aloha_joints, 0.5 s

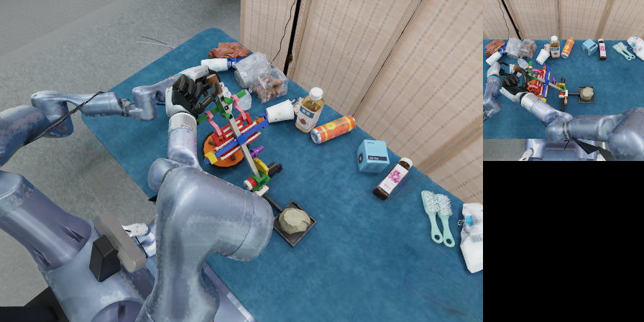R joints 118 -76 8 -95 -7 36 -158, 460 176 333, 100 -7 0, 5 81 -59, 24, tips -7 96 114, -21 119 142, -24 79 88, -41 80 80, -57 82 66. L joints -34 -101 -70 -70 6 46 71, 572 326 98, 41 -58 -71, 81 59 -1, 72, tips 3 87 134, 19 145 151, 19 78 80, 37 82 73, 54 83 64. Camera 181 -221 850, 32 34 -89, 73 -68 0
[-0.590, -1.758, -1.219, -1.227, 0.109, 0.808, 1.241, 0.75, 0.003, 0.087, 0.134, 0.019, 0.145, 0.151, 0.019, 0.078, 0.080, 0.037, 0.082, 0.073, 0.054, 0.083, 0.064, 2.058, -1.326, 0.136, -1.650, -0.130, 0.629, -2.763, 0.25, -0.007, 0.096, 0.114, -0.021, 0.119, 0.142, -0.024, 0.079, 0.088, -0.041, 0.080, 0.080, -0.057, 0.082, 0.066]

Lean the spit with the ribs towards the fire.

[-0.625, -1.792, -1.221, -1.159, 0.158, 0.785, 1.213, 0.82, 0.003, 0.087, 0.134, 0.019, 0.145, 0.151, 0.019, 0.078, 0.080, 0.037, 0.082, 0.073, 0.054, 0.083, 0.064, 2.058, -1.326, 0.136, -1.650, -0.130, 0.629, -2.763, 0.00, -0.007, 0.096, 0.115, -0.021, 0.119, 0.142, -0.024, 0.079, 0.088, -0.041, 0.080, 0.079, -0.057, 0.083, 0.066]
